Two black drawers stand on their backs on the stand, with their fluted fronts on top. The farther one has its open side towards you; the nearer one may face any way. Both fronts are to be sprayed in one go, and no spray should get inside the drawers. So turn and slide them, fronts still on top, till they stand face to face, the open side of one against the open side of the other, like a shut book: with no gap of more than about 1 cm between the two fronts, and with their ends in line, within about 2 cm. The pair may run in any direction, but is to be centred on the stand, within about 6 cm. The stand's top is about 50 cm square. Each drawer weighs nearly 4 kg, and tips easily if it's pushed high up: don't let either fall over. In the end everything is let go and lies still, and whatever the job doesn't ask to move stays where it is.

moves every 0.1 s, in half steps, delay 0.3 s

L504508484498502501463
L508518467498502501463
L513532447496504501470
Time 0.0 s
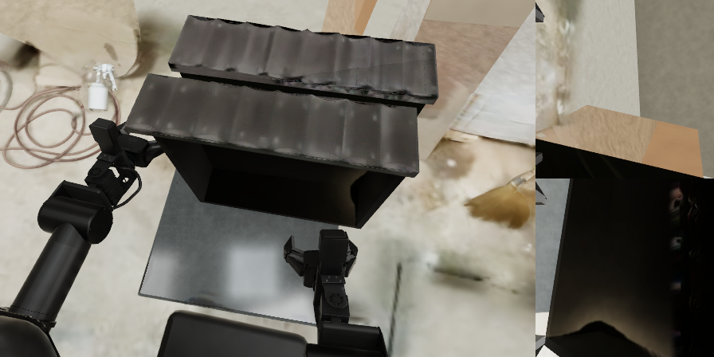C566 R516681291499560580600503498107e507635165 L415676365529526592596498470107e380644231

L516538436494504502490e453494465
L512528451e447492481
L511528449497506505500
L516530442496506501500
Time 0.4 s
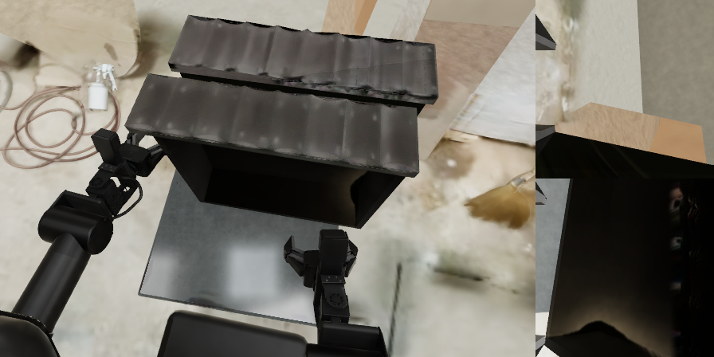C566 R516681291499560580600503498107e507635165 L416680358530528591595497470070e379644226

L517538431494504502500
L513538430493502504500e469490467
L515538430493502504500e465488470
L515536432493504506500
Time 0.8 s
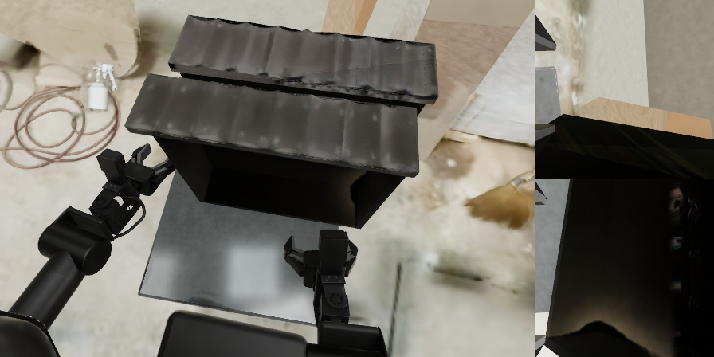C566 R516681291499560580600503498107e507635165 L419686347532530590594498467070e372643220

L512524458
L518524460494498502500
L527528452493494504500e500498484
L539538438490494503500e501498481
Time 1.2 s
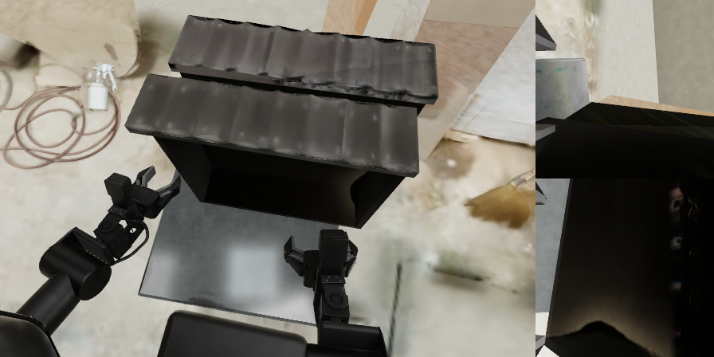C566 R516681291499560580600503498107e507635165 L421693335532535588594499466070e368641214

L546534447490494503500
L545530459490490503500
L543524468490490503500
L532520473492492502500e510504508
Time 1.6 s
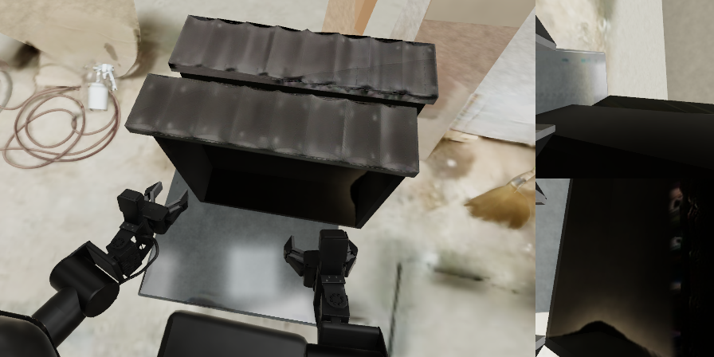C566 R516681291499560580600503498107e507635165 L426698326526540588596500471070e369641211

L520512482e490500517
L516510490498500501500
L514508492498496501500
L518508489496496501500
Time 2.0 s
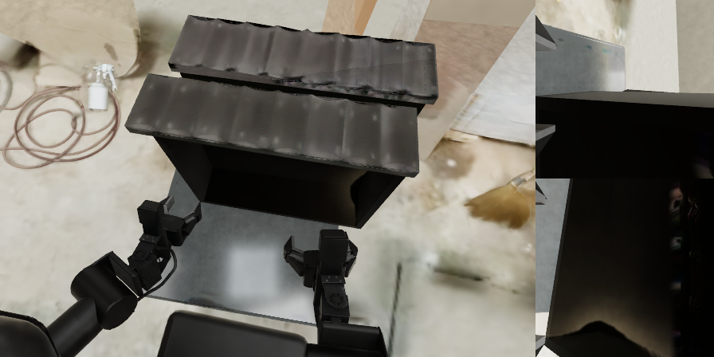C566 R516681291499560580600503498107e507635165 L433703319520546587598500478070e374642209

L518508491496496501500e498502517
L513506493e491502521
L513504494501500502500
L511506493498498501500
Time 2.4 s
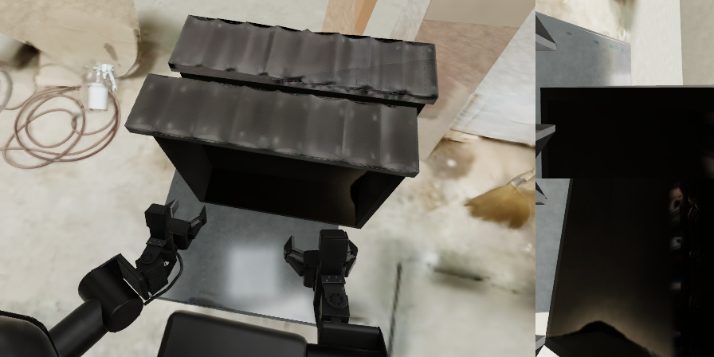C566 R516681291499560580600503498107e507635165 L436705317517548586598500481070e374643210

L511506495
L507504496e495500514
Le491500515
hold
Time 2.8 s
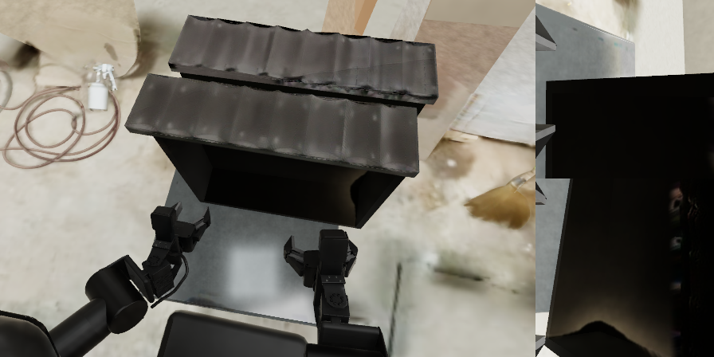C566 R516681291499560580600503498107e507635165 L438706316515549586598501482070e374643212

hold
hold
hold
L501500520500498500500
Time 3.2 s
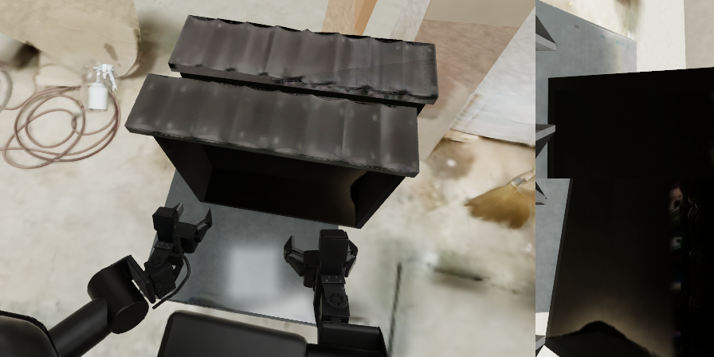C566 R516681291499560580600503498107e508634164 L438706316515549586598500482070e374643215

L502500539
Re532494498 L507496558
Re543494497 L507496566498498501500e512504561
L508496560e507502558
L507492552
Re520496499 L505498526502502501460
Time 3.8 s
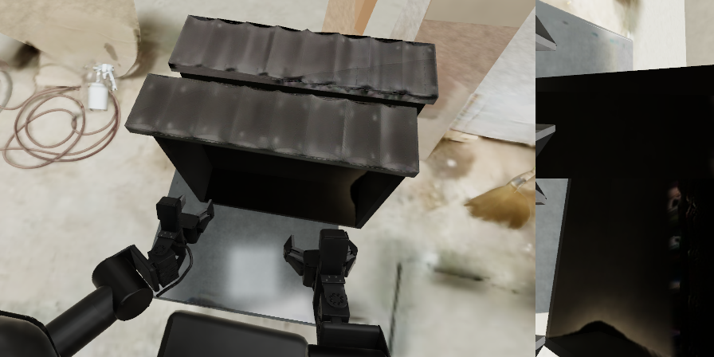C566 R516680291500560580600504498107e510634164 L439707323514550585599500483070e376644219

Re520496499 L504498509502500499460
L502500499500500500460
L504498499500500500461
L502498499500500500472
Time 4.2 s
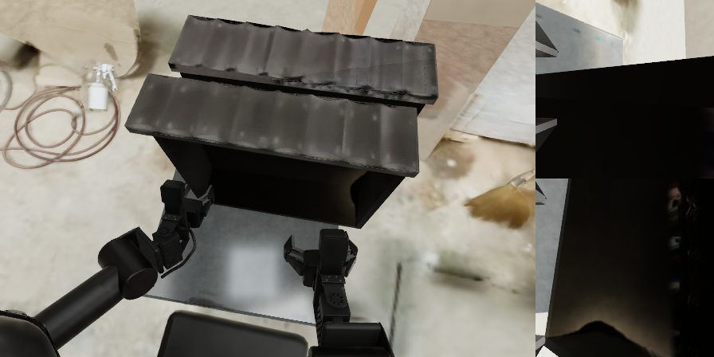C566 R516680291500560580600503498107e514633164 L440706331514550586599501484049e377644227

L504498499500502500484
L504498499500502500484
L504498499500500500484
L489498497
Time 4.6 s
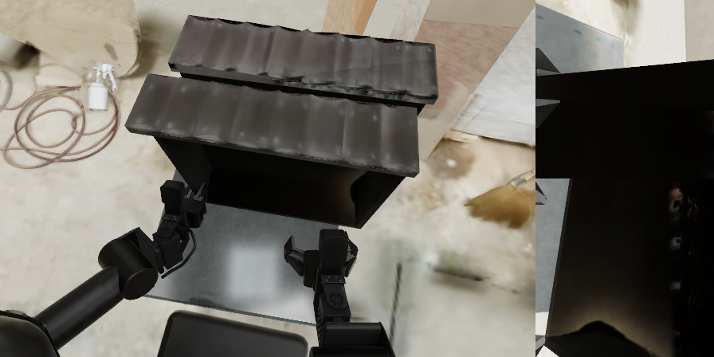C566 R516680291499560580600503498107e515633164 L440706331513550586599501484017e377644227

L474498495
L450500492
Re527494501 L430500494501496502490e448488491
Re533492500 L421500492501492502490e445486488
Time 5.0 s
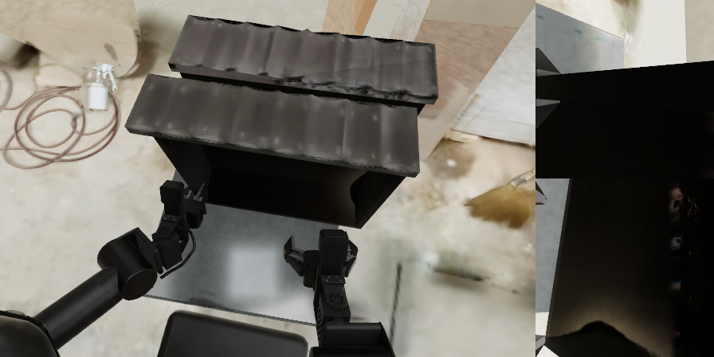C566 R516680291499560580600503498107e515633164 L439706331514550585599500483017e376644226

L422500487501492504490
L423500483501492502490
L421500482501492502490
Re517496502 L420500480501490504490
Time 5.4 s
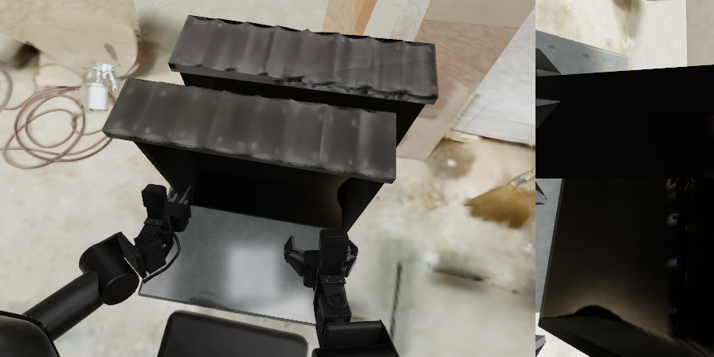C566 R516680291499560580600503498107e519632164 L429706328513550586599500485017e368642224

Re521494501 L422500477501490502490
L424500472501490502490
L424500470501488502490
R509506510502502499462 L429500465501488502490
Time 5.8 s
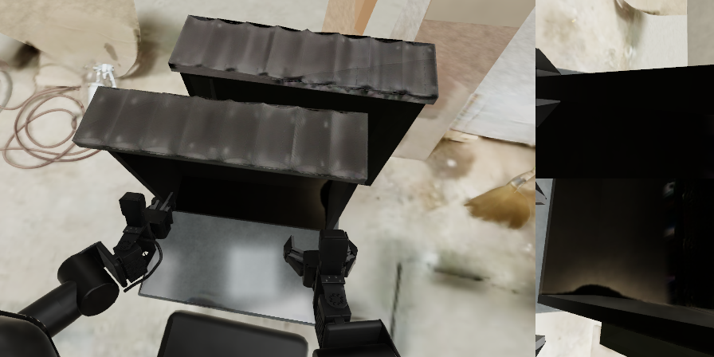C566 R516680291499560580600503498107e520632164 L417706323510550586599500488016e360639219

R519512518502502499462 L432500462501488502490
R533518531502504499470e515510527 L435500459501486502490
R542520541504506499489 L437500457501486502490
R549524545506506498500 L445500457501486502490
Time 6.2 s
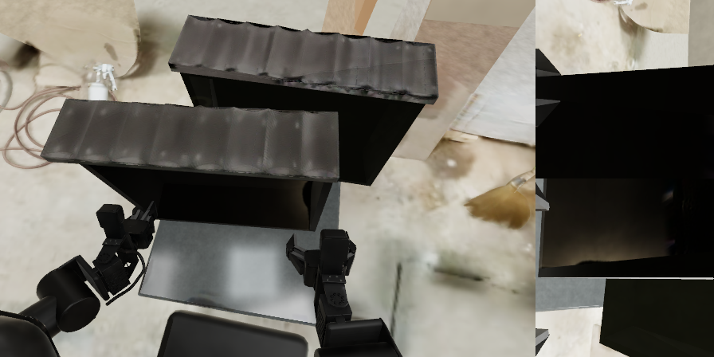C566 R517682292500560580600503498090e522632165 L405706317505550587600500495016e354635212

R550528547506506498500 L449500457499486502490
R543522538503506497500 L462500467499490502490
R542520541504506499500 L465500468501490502490e500490467
R545524546506506498500 L463500462501488502490e503490464
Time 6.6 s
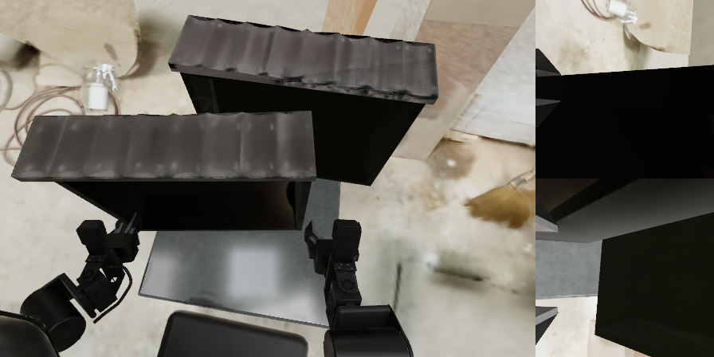C566 R525687299503558581600503494070e524635171 L395706308498550587600500503016e351632205

R545522544504506499500 L465500462501488502490
R544524542504506499500e514508546 L467500461501488502490
R548524547506508498500e515508550 L468500457499486502490
R542524543503506497500 L471500460499486502490
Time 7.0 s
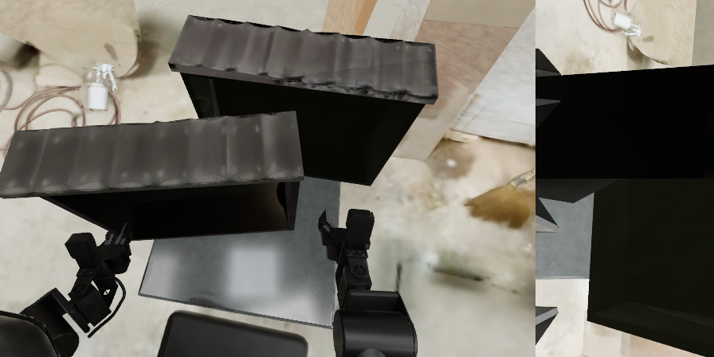C566 R534693307507556583599502490070e525637179 L390706301492550586600500509016e350630199

R541522545504504499500 L472500458501486502490
R543524545504506499500 L474500455501486502490
R540522541504506499500 L475502459501488502490
R530516536504504499500 L477502461499488502490
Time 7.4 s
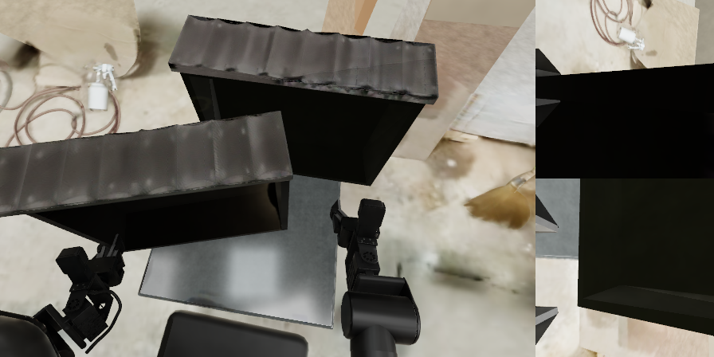C566 R543698315511554584599502486070e527639188 L386706293486550586599500517016e350628194

R527514530 L482502461499488502490
R519510526502502499500 L483502465499488502490
R516508521 L486502471498492501490
R508504514502502499500 L486502479500494500490
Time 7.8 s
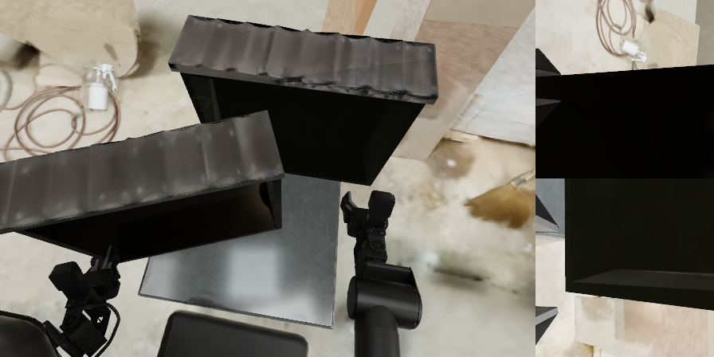C566 R551703322515552584598502482070e527640197 L383706286479549584597500524016e352626189

R507504513e512496513 L489500482501494502490
R507504513e514494515 L491500482499494502490
R511504511501500498500 L491502482499494502490
R509502512 L491502482499494502490
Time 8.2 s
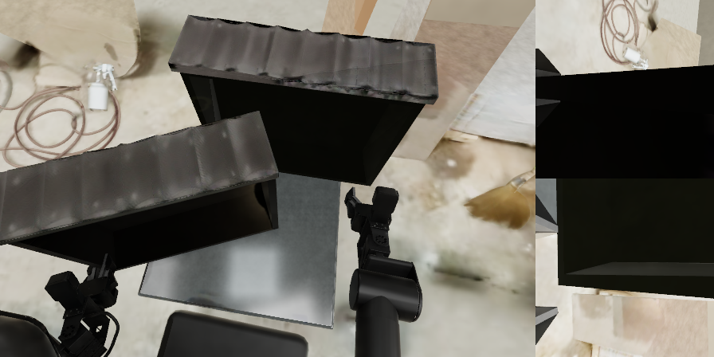C566 R554705325516551585598502480070e527640202 L382706281476549583596500528016e353625186

R507504511 L491502482501494502490
R505502511 L490502484
R500500508 L491502490
R497498505 L492502494
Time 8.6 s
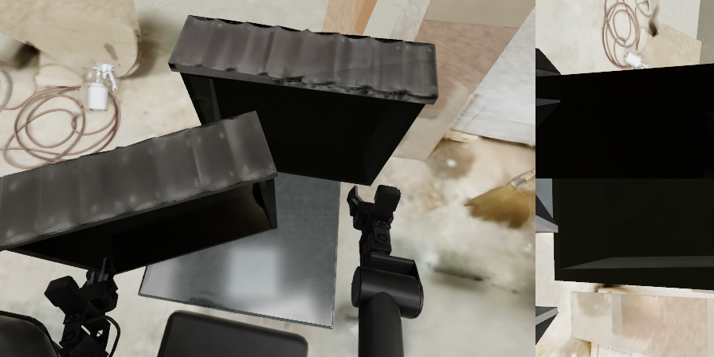C566 R556706327517550585598501480070e529640204 L382706279474549583595500530016e354625185

R497498503 L490502494
R499498502 L490502494
R499498502 L493502496
R497498503 L493502496
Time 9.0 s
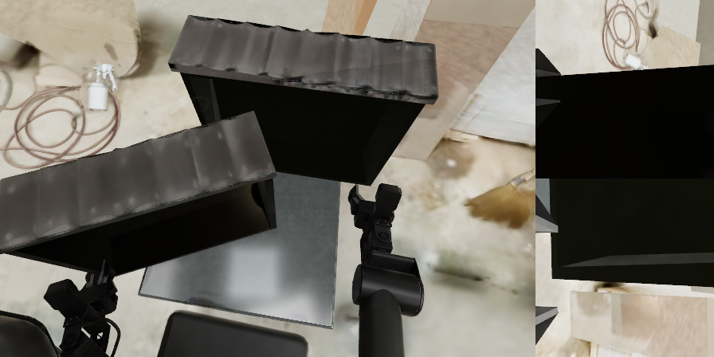C566 R556706328517550585598501480070e529639207 L382706278473549583595500531016e355625184

L491502496
L491502496
L493502496
L493502496
R506498521 L493502496498496501540
R511498541 L491502496498496501540
R512496561 L495500497498500501540
R513496571 L499500498500500500527
R511494563 L506498482500500500514
R510492553 L514496467500500500506
R505498528502502499477 L523498444
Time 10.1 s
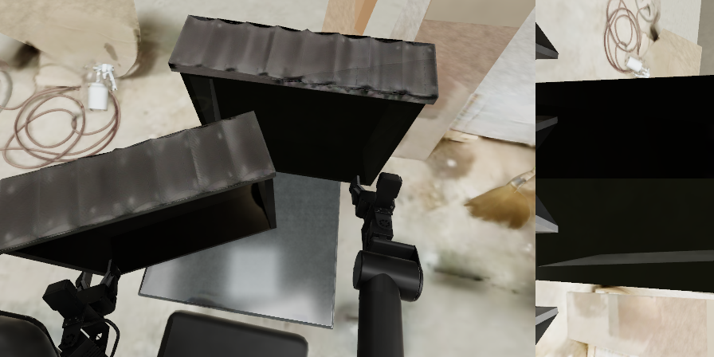C566 R558707336517550585598501480070e529638215 L381706277472550582595501532059e355624183

R501498510502502499477 L527498431498502501500
R499504498498500501484 L516504450
R501502498498500501473e512496499 L488504478496516499460
R502500499500500500476 L465500495498532499460
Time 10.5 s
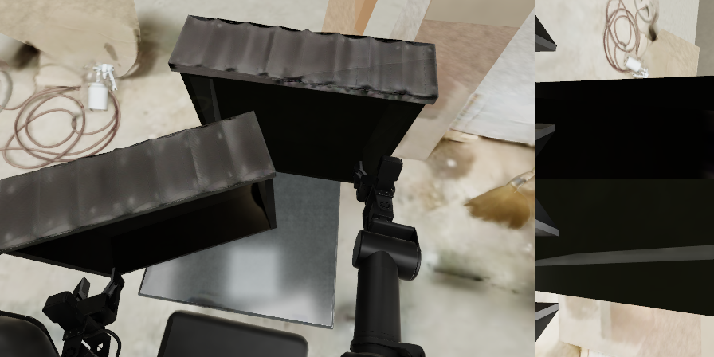C566 R560706345517549585598501480057e528636225 L384705270472549583595501532068e355623181

R502498499499500498461 L452498498497538503460
R498498501500500500472 L453500502497536503462
R496500501501500502474 L459498511497536503473
R497500503502500501474 L458500515497538503489
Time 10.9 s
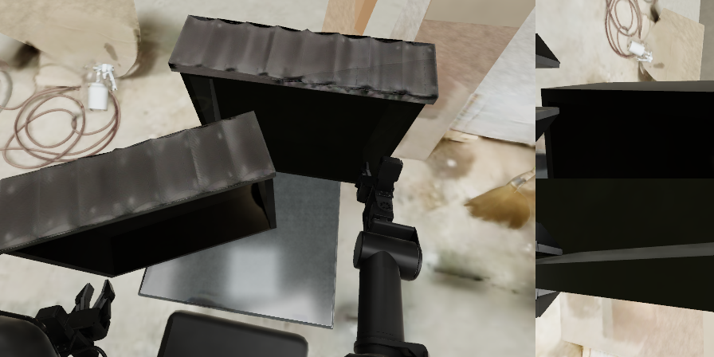C566 R560706344518550585598501479026e529635225 L380706265488552585599501514027e346616182

R510500499502498499474 L462500522497538503500
R524498496 L462500527497538503500
R542498487 L467500531497538503500
R558500478 L466500536497536505500e467476548
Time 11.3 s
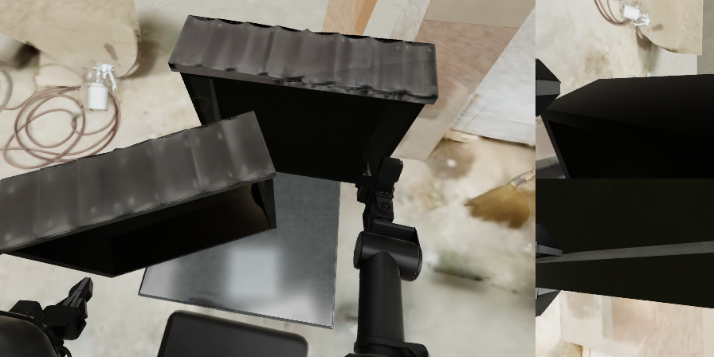C566 R560706344517549585598501480026e529635225 L374706268508553584600500490000e335610189

R570500469499510498490 L472500545499536502500
R573500462498512499490 L472500551499536502500
R565498456498514499490 L475500554499536502500
R556498454499514496490 L478498558499536502500
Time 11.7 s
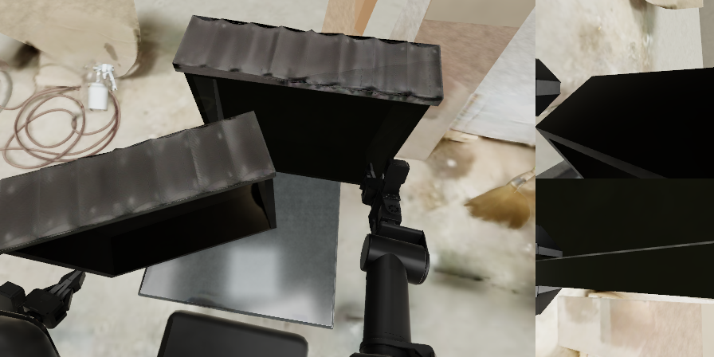C566 R563706343514549586598503483024e531635225 L369706274531556577593500463000e326604200

R547500450499516496490 L483500560499536504500
R542500448499518498490 L487500561499536504500
R535498443499518498490 L493500560499536502500
R528498441499520498490 L494498562499536502500
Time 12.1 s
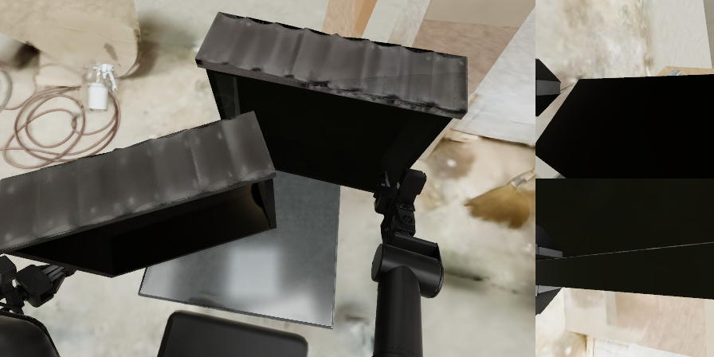C566 R572706336520550584597502476023e534635219 L365707283550558565579499439000e323603210

R518500443499520498490 L500498562499536502500
R511500447499520498490e495506450 L506498562501536502500
R502500452499518498490e492506455 L513500559500534500500
R497500455499518498490 L515498558500534500500
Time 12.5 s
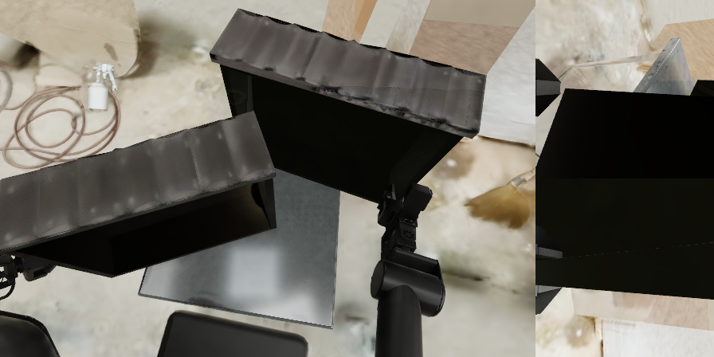C566 R575706326529550582594502465023e533638209 L364707293565560546559498420000e324607219

R489500459500518500490 L523496554500534500500
R486500464500518500490 L528496553501532502500
R494500477500512500490 L522496538502518499500
R493500481500510500490 L520494530502514499500
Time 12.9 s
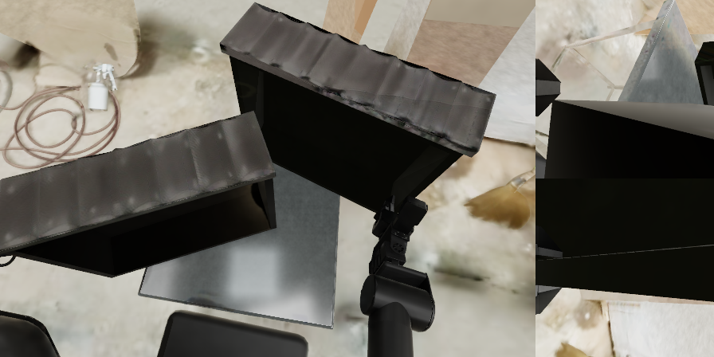C566 R573706318539550577589502454023e530639201 L366708301574562525535496406000e330615229

R491500482499510498490 L521502515498518501500
R489500482499510498490 L524498521500518500500
R492500486500508500490e503498489 L519498518500514500500
R493500489500506500490e508496492 L516498512500510500500
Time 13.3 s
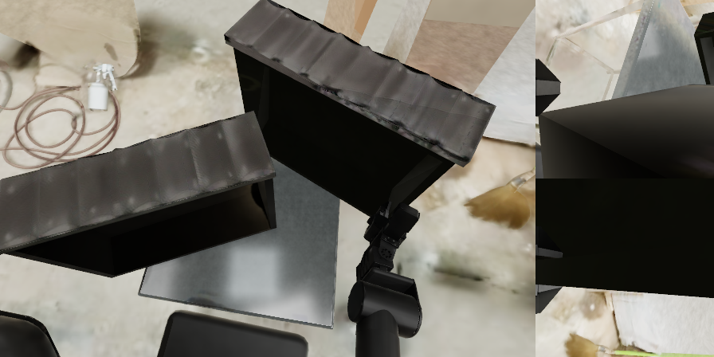C566 R570706314545550574585502447022e526640197 L370708306577563512519495402000e336619238

R494500491498504499490 L515500509500508500500
R491500490499506498490 L516500506500510500500
R489500490500506500490 L516502506500510500500
R492500492500506500490 L514500507500508500500
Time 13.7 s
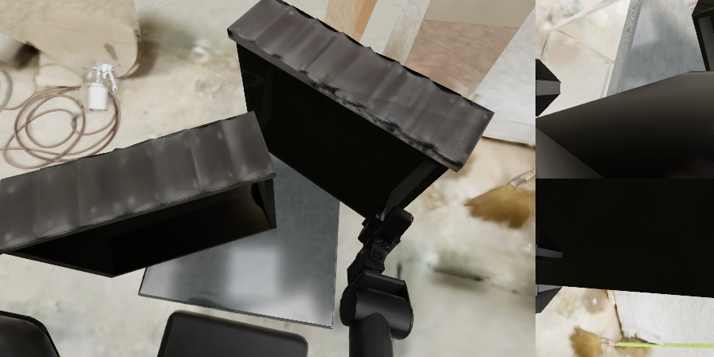C566 R567706312549550572582502443022e525641195 L373708309578563505510495401000e340622244

R497500495 L509500504
Re510496497
Re512496499
hold
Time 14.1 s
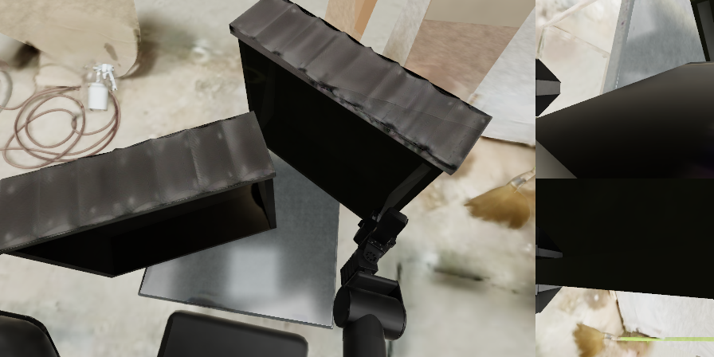C566 R565706310551550570580502440021e524641195 L376708310578563500504495400000e343623247

hold
hold
hold
R489500490500506500490
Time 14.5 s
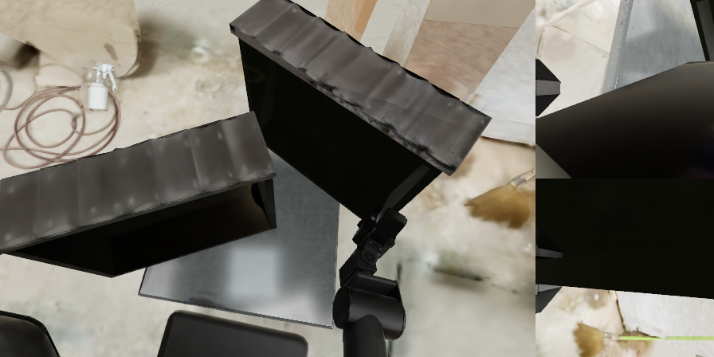C566 R565706310551550570580501440021e524641194 L376708310578563500504495400000e343623248

R476500481500510500490
R459500471500516500490
R450500466500518500490
R441500466500520500490e473504484
R437500467500520500490e479502489
R438500469500518500490
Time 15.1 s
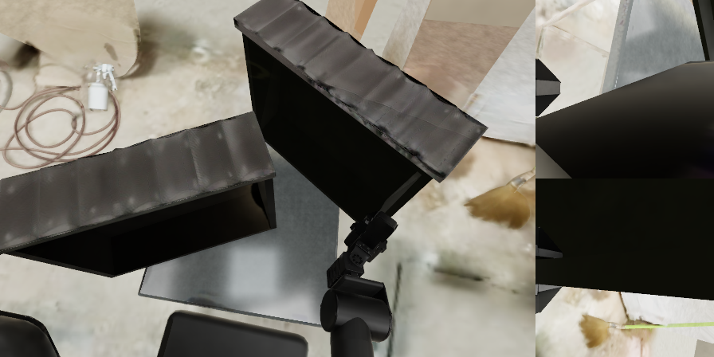C566 R560706306558550565574501433021e520642192 L376708310578563500504495400000e343623248

R438500469501518502490
R437502467501520502490
R439502464501520502490e480502501
R442502461500520500490e490502503
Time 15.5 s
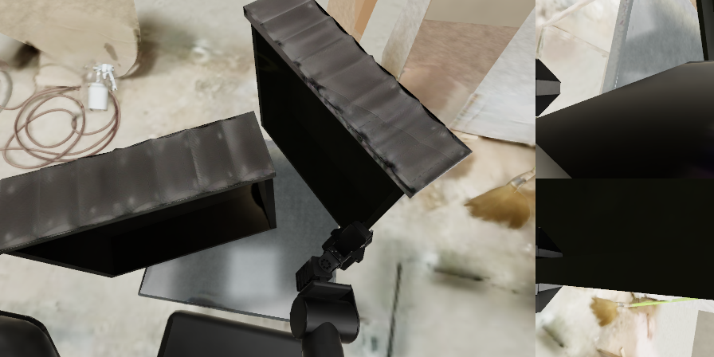C566 R549706299567550555563501422021e514643190 L376708310578563500504495400000e343623248

R449502462499518498490
R449502457500518500490
R448502454500518500490
R455502446500518500490e492500494
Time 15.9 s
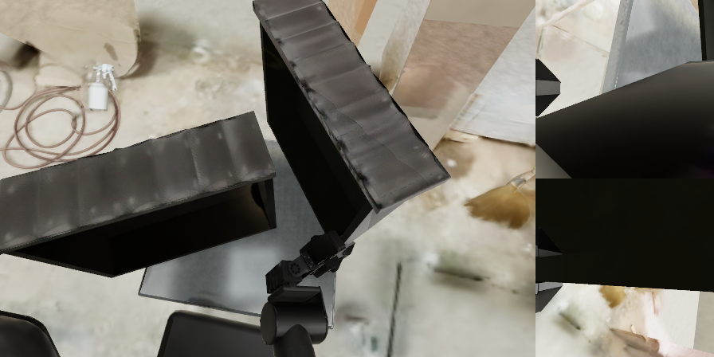C566 R537706292575550545551501414020e508643190 L376708310578563500504495400000e343623248

R458502443498516501490e504498493
R467502445498510499490
R466502441500508500490
R470502433500508500490
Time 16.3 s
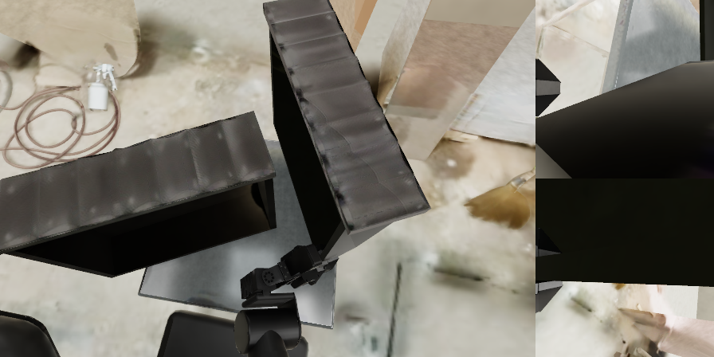C566 R527706282580550534539502408020e502643189 L376708310578563500504495400000e343623248

R474504432e501492465
R481504443e510492468
R489504451
R492504471498500501540
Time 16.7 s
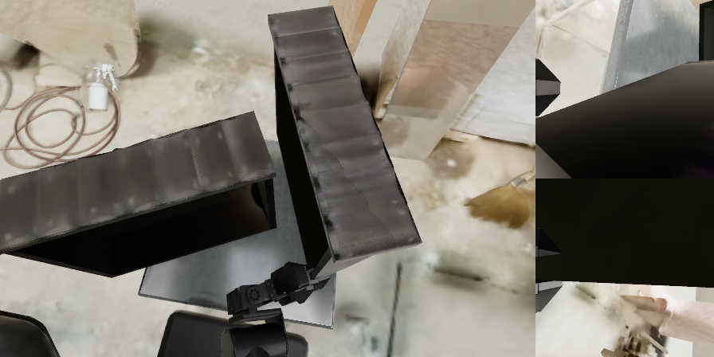C566 R522706271582549530533502406020e500642184 L376708310578563500504495400000e343623248

R495504483498500501540
R497502495498500501540
R496500499500500500524
R496500501501500502511
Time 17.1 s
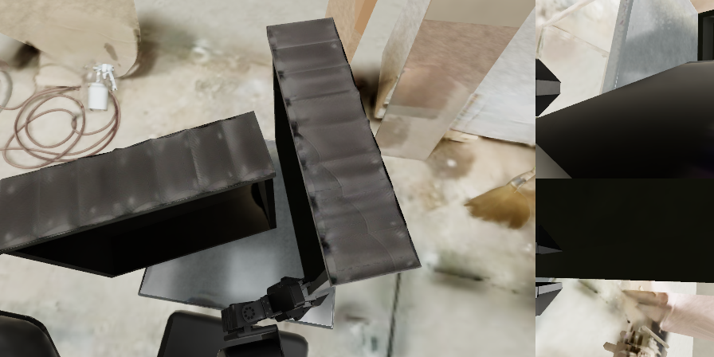C566 R520706264582549529532501405035e502641180 L376708310578563500504495400000e343623248

hold
hold
hold
hold
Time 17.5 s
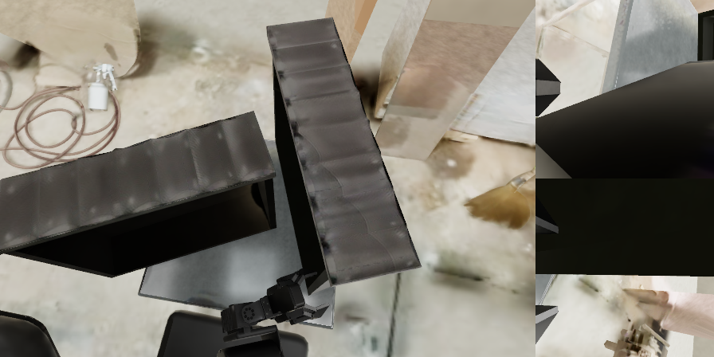C566 R520706263582549528532501405068e501641179 L376708310578563500504495400000e343623248

R482500501
R464500503
R442498507
R430494510
R451496509
R457500524499486498460
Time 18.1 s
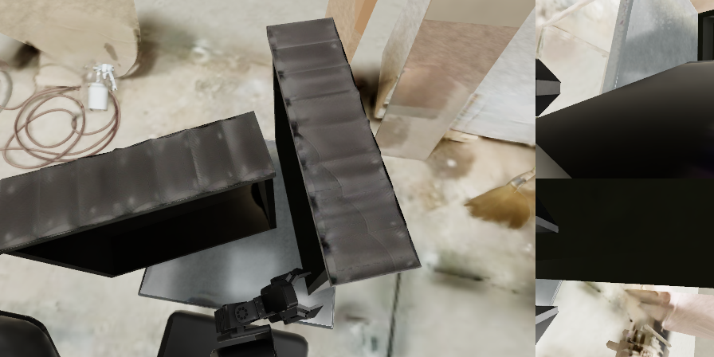C566 R515706264582550528532501405069e499641180 L376708310578563500504495400000e343623248

R451500540500474494460
R461500531501480496460
R461500531499478498461
R451502542499468496473e519506518
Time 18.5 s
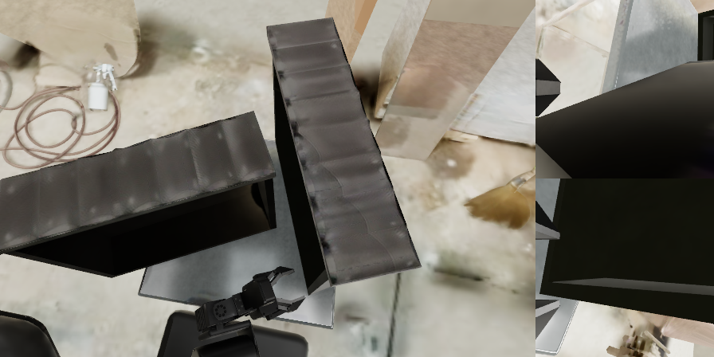C566 R504706267580549533538501407048e494642183 L376708310578563500504495400000e343623248

R444500546500464494489e522506521
R444500548500462494500
R442500546501462496500
R445498543501464496500
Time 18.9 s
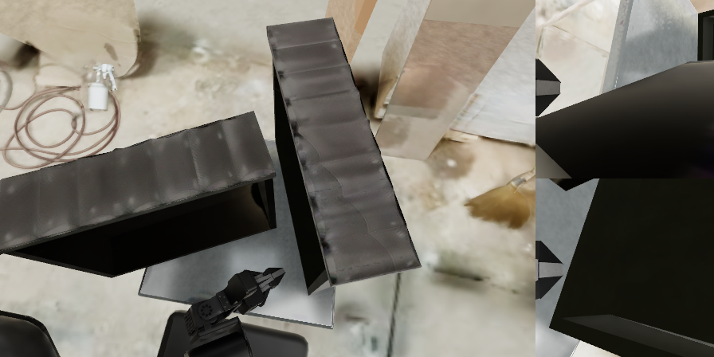C566 R495706274574548548555499417000e495642186 L376708310578563500504495400000e343623248

R445498541500464494500
R444498540500464494500e529506530
R444498540501464496500e531506533
R445498541501462496500
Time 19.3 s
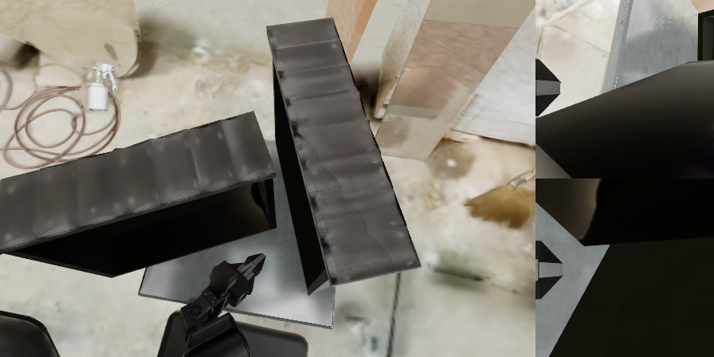C566 R482707283559546566575497434000e498643189 L376708310578563500504495400000e343623248

R444498538501462496500
R444496538501464496500
R445496535500464494500
R443496536503464495500e526500543
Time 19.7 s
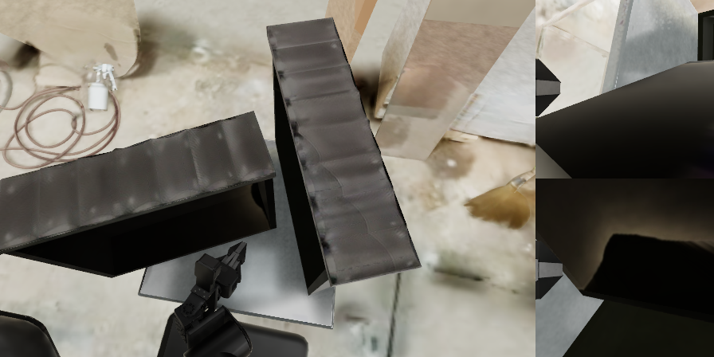C566 R470707290541545579590494457000e503644195 L376708310578563500504495400000e343623248

R445496533503464495500e525500547
R446496537502464493500
R445496533500464494500
R450496530501468496500
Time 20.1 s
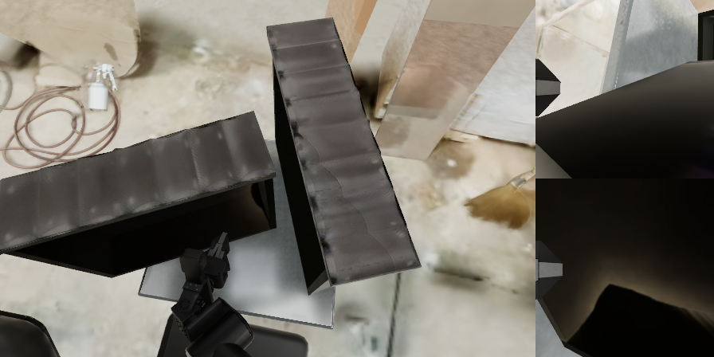C566 R458708297520544587598491482000e507644200 L376708310578563500504495400000e343623248

R471496522501480498500
R475498517501484498500
R475502515501482496500
R477502514501484496500
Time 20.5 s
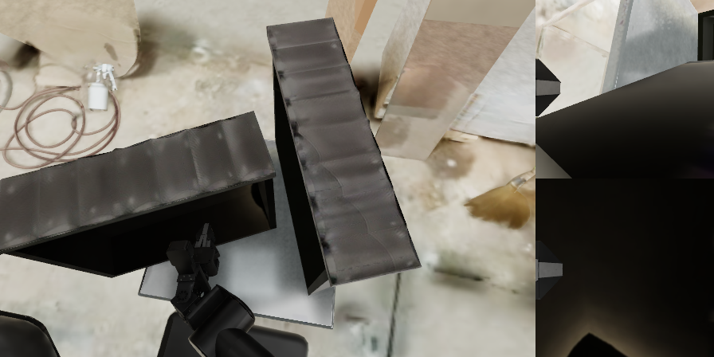C566 R447707303500544590599488505000e509644207 L376708310578563500504495400000e343623248

R481498513501486498500e510496528
R488498509499492498500e509496525
R492498510501492498500
R490500509502492499500
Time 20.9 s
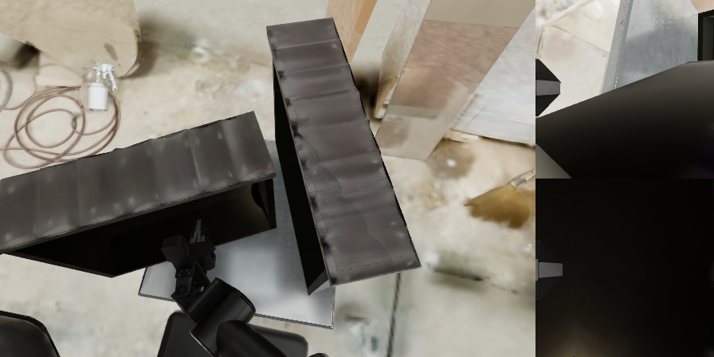C566 R442708305491544589598487517000e510643211 L376708310578563500504495400000e343623248

R490502509501492498500
R490500509501492498500
R486498508502492499500
R491498506
